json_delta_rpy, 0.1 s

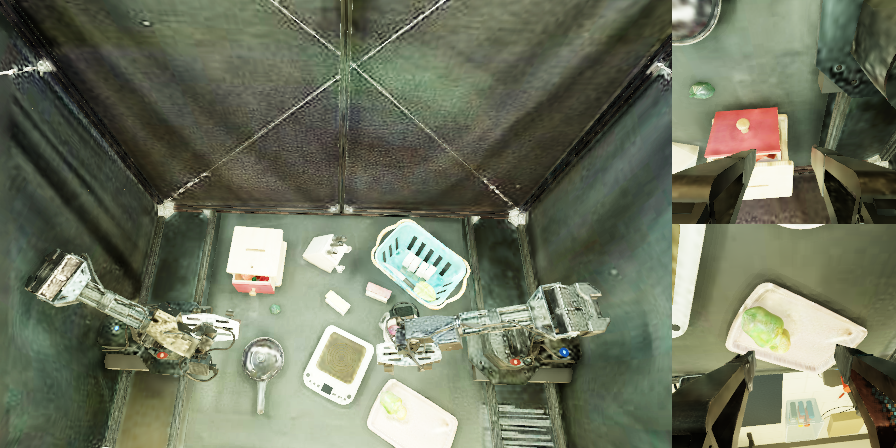R -80 -173 148, -24 -8 -97, 6 -100 6, 62. L 46 318 165, 50 4 -86, 5 100 7, 46. Camera -210 6 1259, 43 1 -90, 3 -100 0

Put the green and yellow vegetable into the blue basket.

{"right": {"position": {"x": -7.3, "y": 3.2, "z": -4.3}, "rotation": {"roll": 0.5, "pitch": 0.1, "yaw": 3.7}}}
